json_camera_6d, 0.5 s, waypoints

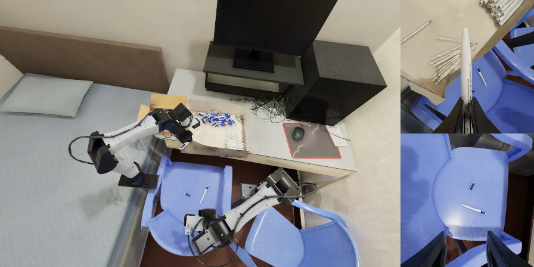R 1 381 778, -37 15 92, 4 -98 18, 43. L -54 29 864, 43 40 81, 60 54 -59, 9. Camera 1210, 2 -48 -87
{"right": {"position": [0.001, 0.381, 0.778], "rotation": [-0.927, -0.104, -0.361, 0.042, -0.983, 0.176], "gripper": 0.043}, "left": {"position": [-0.054, 0.029, 0.864], "rotation": [0.674, -0.738, 0.007, 0.601, 0.543, -0.586], "gripper": 0.009}}

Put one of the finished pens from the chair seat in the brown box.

{"right": {"position": [-0.059, 0.374, 0.952], "rotation": [-0.939, -0.344, 0.011, 0.331, -0.891, 0.311], "gripper": 0.042}, "left": {"position": [-0.148, -0.069, 0.912], "rotation": [0.233, -0.937, 0.261, 0.957, 0.173, -0.232], "gripper": 0.000}}
